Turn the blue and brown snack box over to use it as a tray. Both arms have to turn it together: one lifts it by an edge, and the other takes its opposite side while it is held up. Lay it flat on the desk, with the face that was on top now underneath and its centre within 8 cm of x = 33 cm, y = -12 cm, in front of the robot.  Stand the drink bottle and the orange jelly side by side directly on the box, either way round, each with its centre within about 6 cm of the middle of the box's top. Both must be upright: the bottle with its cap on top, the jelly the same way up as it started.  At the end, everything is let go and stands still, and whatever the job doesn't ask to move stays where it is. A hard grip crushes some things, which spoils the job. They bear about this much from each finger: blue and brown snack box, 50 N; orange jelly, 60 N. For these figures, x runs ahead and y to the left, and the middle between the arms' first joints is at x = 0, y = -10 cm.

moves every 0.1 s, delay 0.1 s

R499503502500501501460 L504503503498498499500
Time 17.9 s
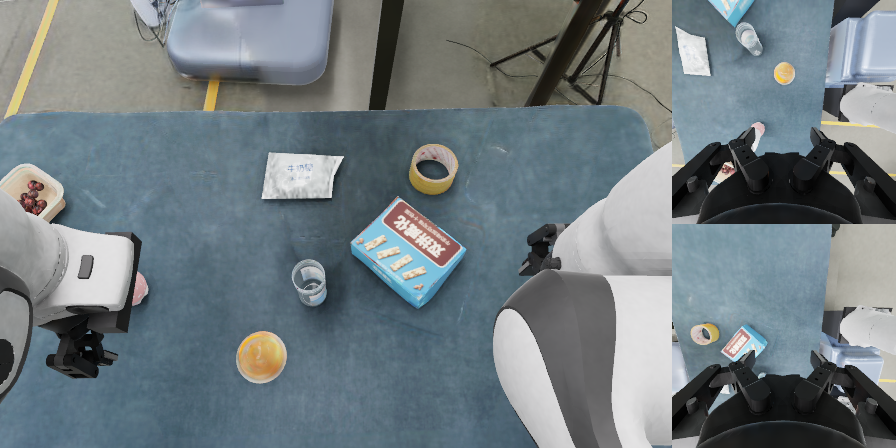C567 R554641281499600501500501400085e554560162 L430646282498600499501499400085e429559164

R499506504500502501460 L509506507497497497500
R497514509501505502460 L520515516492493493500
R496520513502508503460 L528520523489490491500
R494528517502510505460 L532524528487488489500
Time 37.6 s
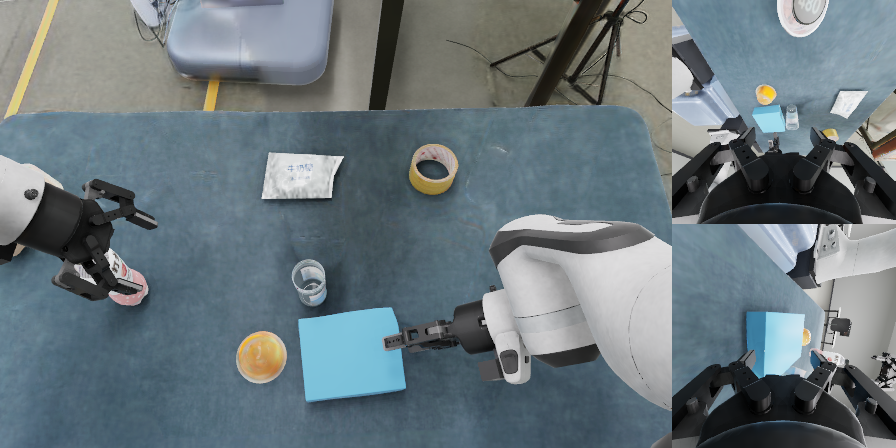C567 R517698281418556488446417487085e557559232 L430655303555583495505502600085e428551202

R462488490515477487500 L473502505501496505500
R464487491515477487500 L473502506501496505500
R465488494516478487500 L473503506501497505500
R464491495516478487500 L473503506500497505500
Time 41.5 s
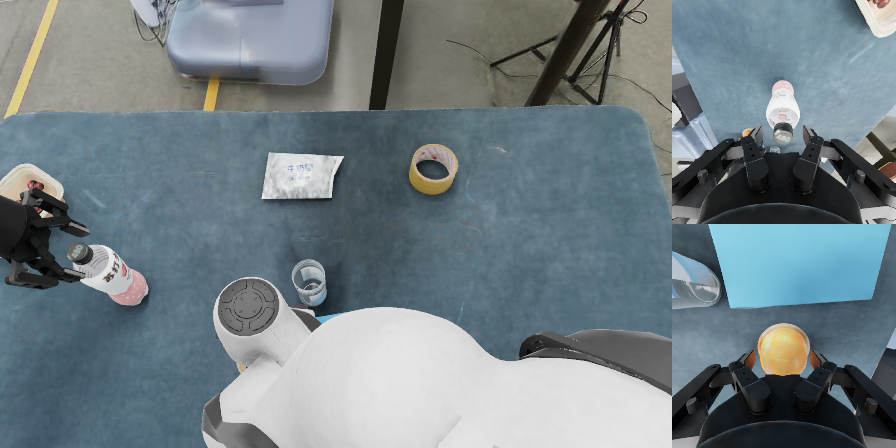C567 R461715281487599500504500400085e526567236 L398671311536593504489500599062e422553215

R501499500500500500460 L500499500500500500460
R500500500500499500460 L500500500500500500460
R499500500500500500460 L500500500500500500460
R500500499499500500460 L499500500500499500460
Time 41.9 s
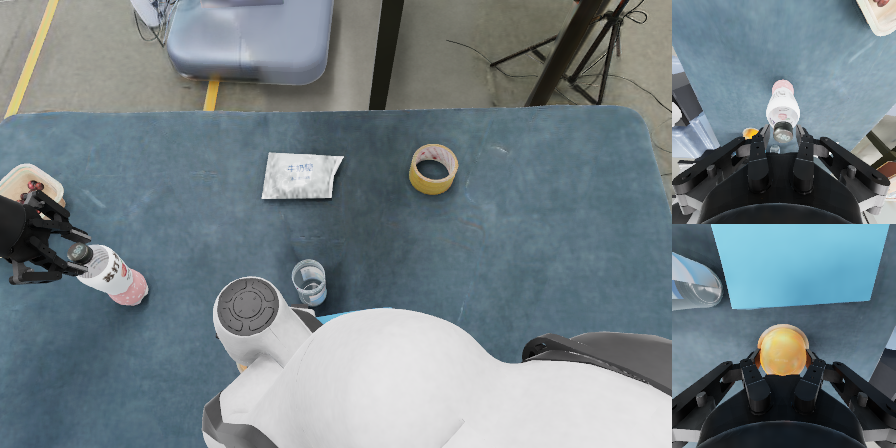C567 R461714281488599500505501400063e526566236 L398671311537593504489500599037e422553215

R500500499499500500460 L499499500500500500468
R500493499500500500460 L504487499500501500470
R500485499500500500460 L507475498500501500471
R500469500 L527472491500504500471
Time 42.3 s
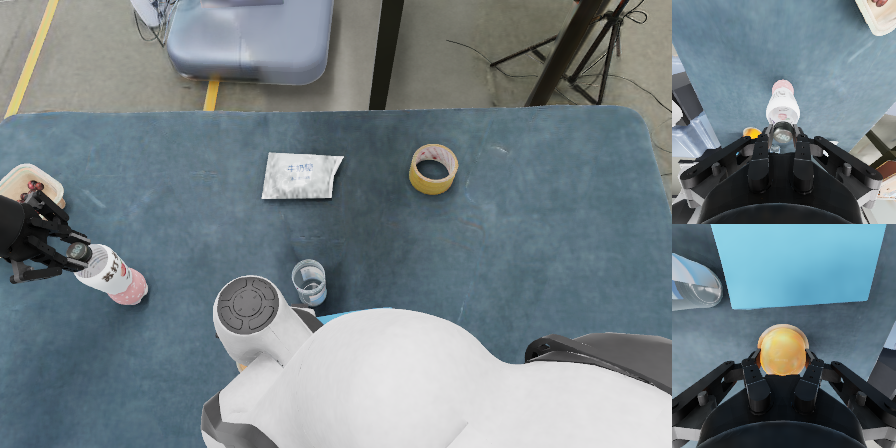C567 R461713281488599500504500400062e527565235 L399668311537593504490500599030e423553213

R501458500 L543481485500507500490
R509457501 L559492481500509500490
R516461500500501500490 L560493481500510501490
R531470502500503500490 L560492481500509500490
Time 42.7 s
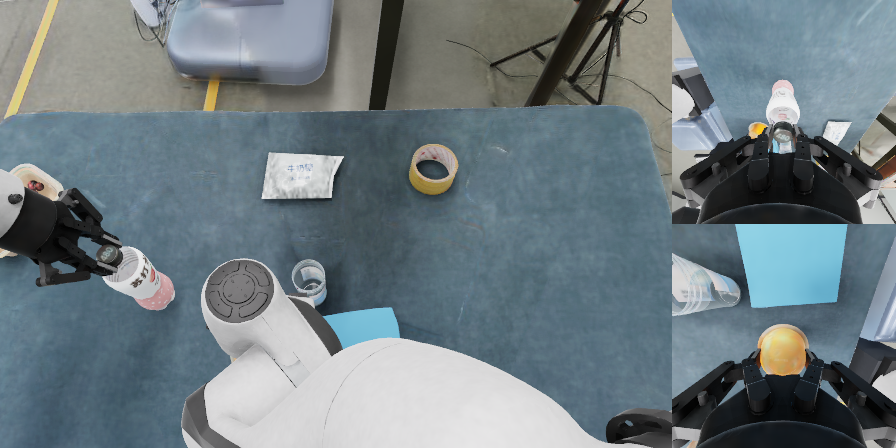C567 R463698281488599500504500400062e534559224 L418660305537593500502500600030e428551202

R541474503500505500490 L561492480500509500490
R549484503500505500490 L560492478500510499490
R550490502500505500490 L560492476500510500490
R550498499500505500490 L559491475500509500490
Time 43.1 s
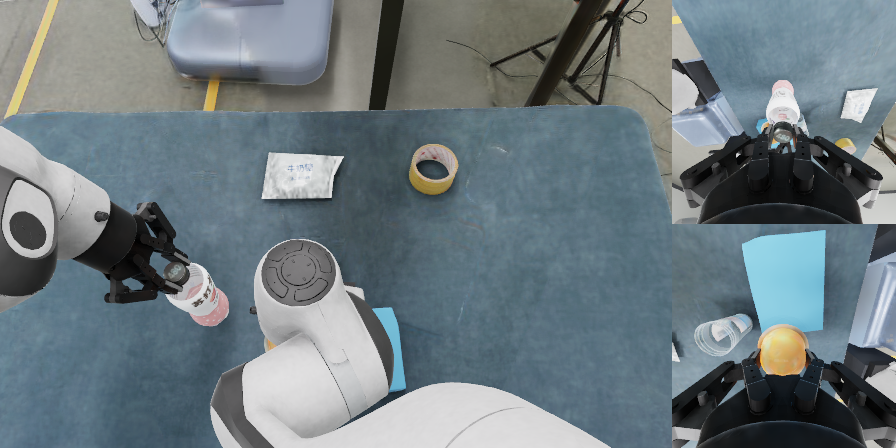C567 R480689283488599500496500400062e542554212 L444657297536593494517500599030e432552191

R551502498500505500490 L559491474500509500490
R548507496501505501490 L558491473500509499490
R545510496501505501490 L558491473500509499490
R535511496501504500490 L554492474500508500490
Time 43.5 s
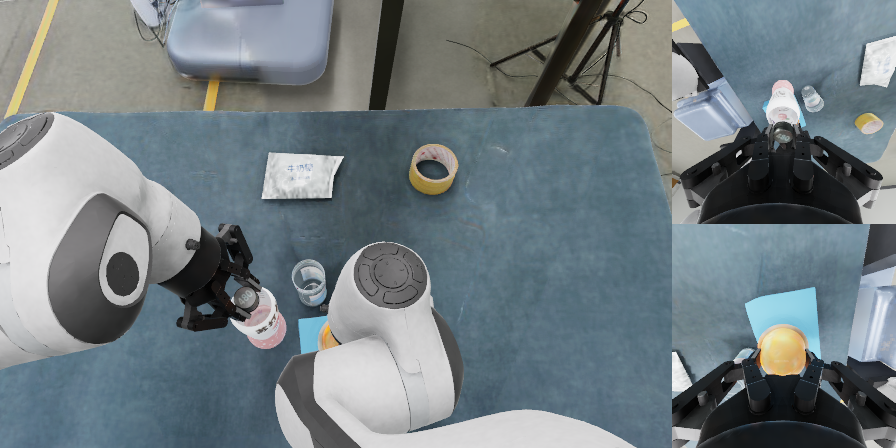C567 R501692283488599501488500401062e547552206 L469653287535593489532500595030e434553183

R527511497500503500490 L550492476500507500490
R513514500 L536500484500505499490
R505519501 L524507489500503499490
R499516502 L509516497
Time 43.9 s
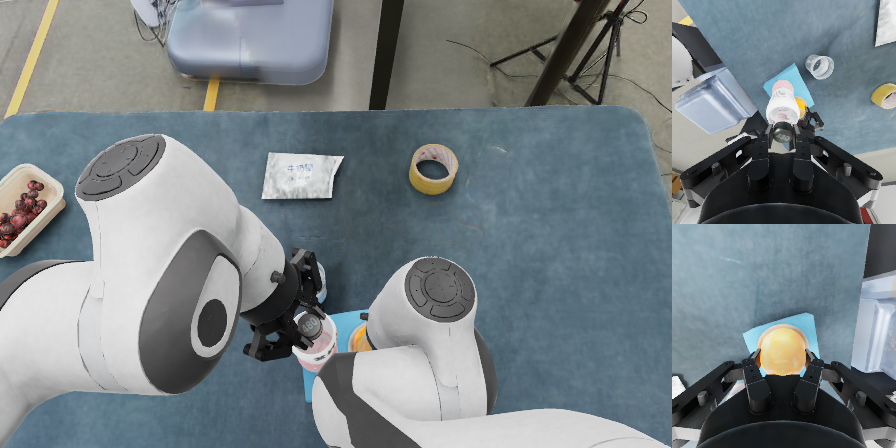C567 R511698281488599501484499401062e548552208 L487652278534593485541500591030e434554180

R498509502 L504519500
R498503502 L500514502
R499503502 L501509501
R499503501 L502502500
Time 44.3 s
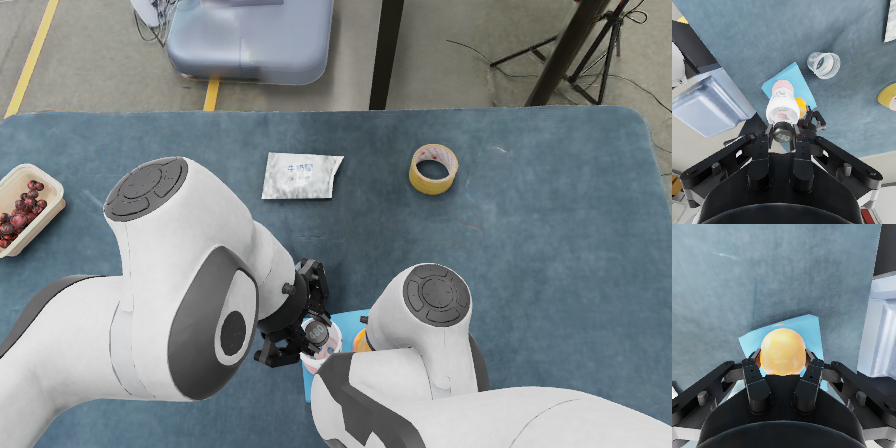C567 R511702282488599501484499401062e546553213 L489658278534593485541500591030e435553182

R499501501 L502501500
hold
hold
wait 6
R500499500500500500523 L500500500500500500540
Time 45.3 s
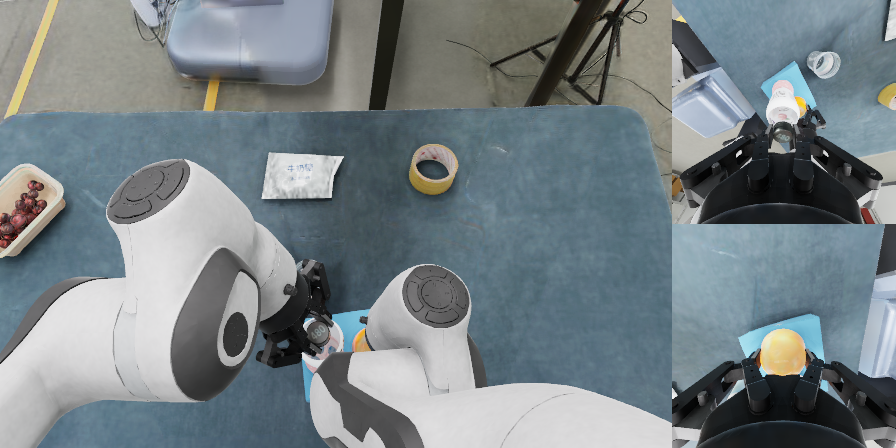C567 R511703282488599502485500401062e545553214 L489659278534593485541499591030e435553183

R500499500500500500523 L500500500500500500540
R500500500500500500523 L500500500500500500540
R500500500500500500517 L500500500500500500532
R502490500500500500509 L497492501500500500524
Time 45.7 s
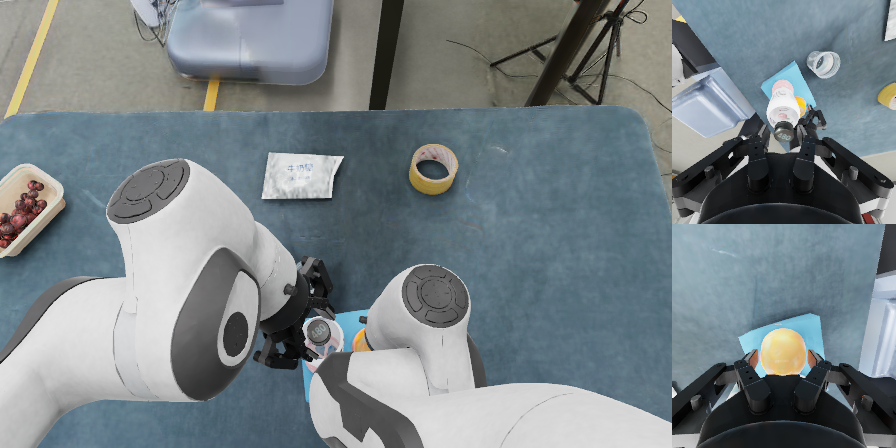C567 R511703282488599502485500401080e546553213 L489659278534593486541499591050e435553182

R503479500 L494484503500500500516
R511462498 L481470504500501501508
R518454496 L469462504
R532458497 L461465502
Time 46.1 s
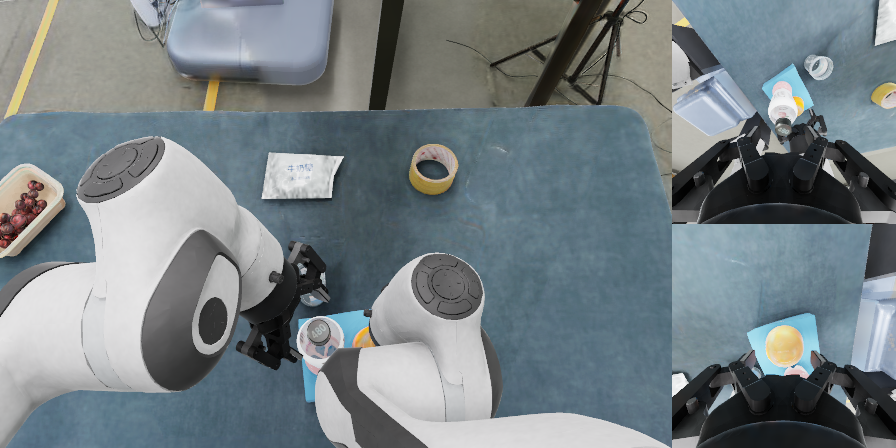C567 R513692282487599502485500401085e549552203 L485650280534593486541499591070e434554180

R540466498 L460473500
R534481498 L472486499
R521488498 L482490500
R506496498 L494496499
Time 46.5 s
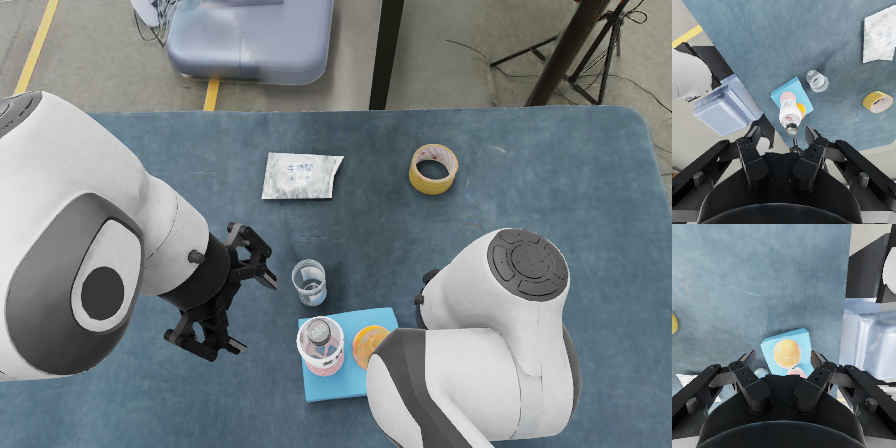C567 R526680282487599502485500401085e555552186 L471640280534593486541499591070e433555174

R504499499 L496499499
R503500499 L498500498
R502500499 L498500499
L498500499
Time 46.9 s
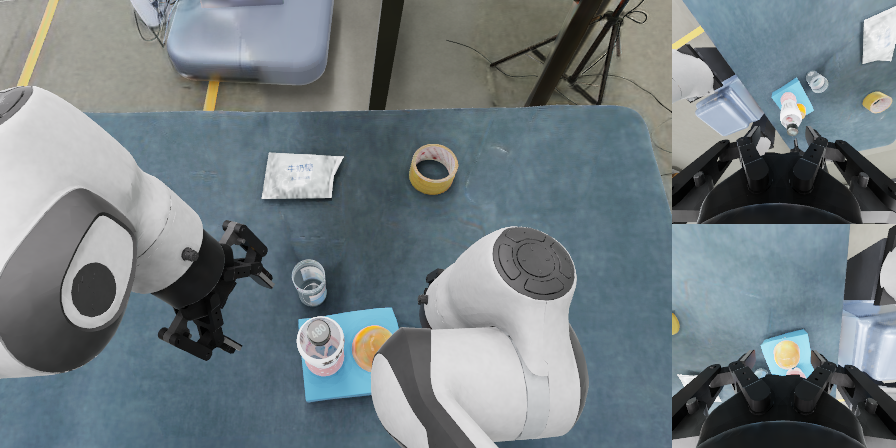C567 R527679282487599502485500401085e555552185 L470640280534593485542499591070e433555174

L498500499
hold
hold
hold
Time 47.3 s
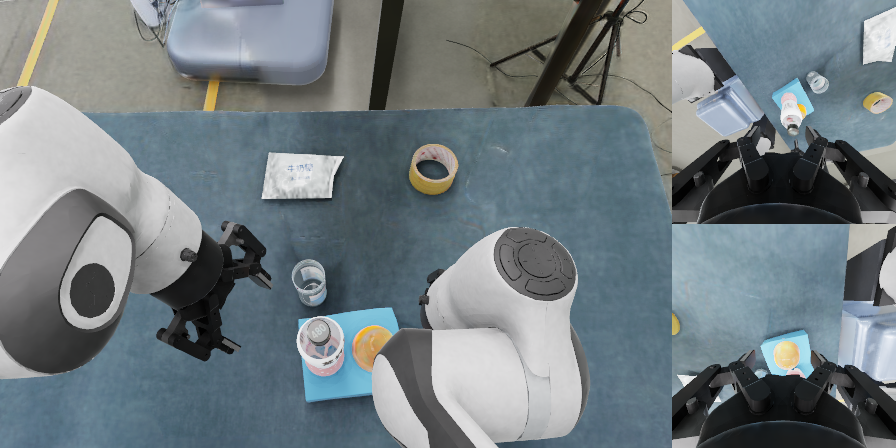C567 R527679282487599502485500401085e555553184 L470640280534593485542499591070e433556173

hold
hold
hold
hold
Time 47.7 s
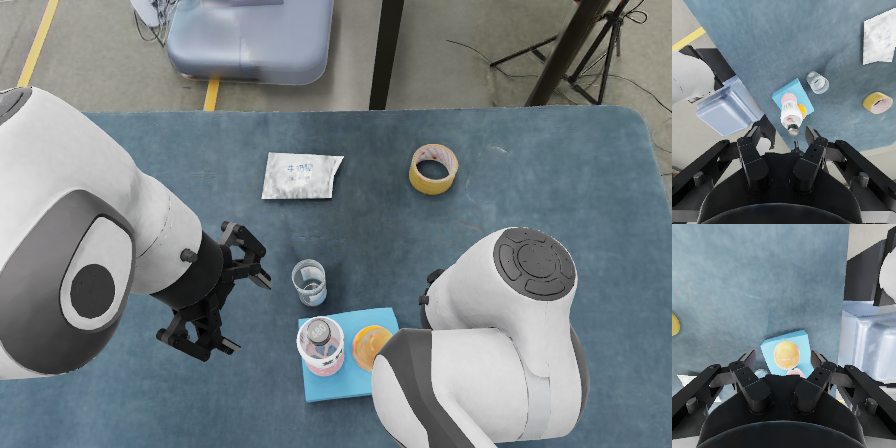C567 R527679282488599502485500401085e555553184 L470640280533593485542499591070e433556173

hold
hold
hold
hold
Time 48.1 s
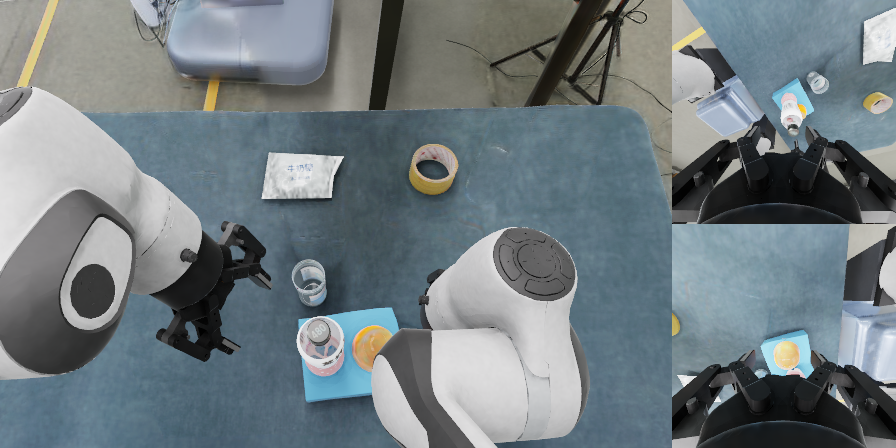C567 R527679282488599502485500401085e555553184 L470640280533593485542499591070e433556173

hold
hold
hold
hold
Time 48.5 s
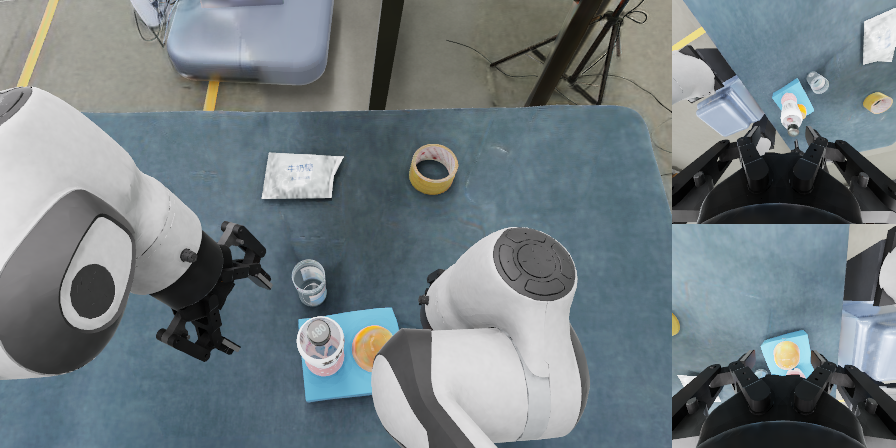C567 R527679282488599502485500401085e555553184 L470640280533593485542499591070e433556173

done
